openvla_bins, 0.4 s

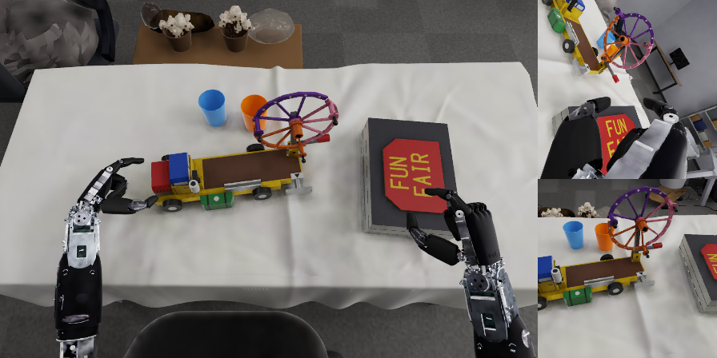R 257 44 609, -60 -60 52, 37 -79 -48, 43, tips 28 9 145, 17 73 142, 2 26 75, -14 30 76, -32 34 79. L -261 2 768, 87 -28 41, -42 -85 32, 83, tips -16 -4 142, -7 100 136, 6 33 70, 22 35 69, 39 39 69. Camera 772, 0 -42 -91

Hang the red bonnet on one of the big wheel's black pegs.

128 128 128 128 128 128 129 128 128 128 128 128 128 128 128 128 128 128 128 128 128 128 128 128 132 128 129 130 218 128 128 128 128 128 128 128 128 128 128 128 128 128 128 128
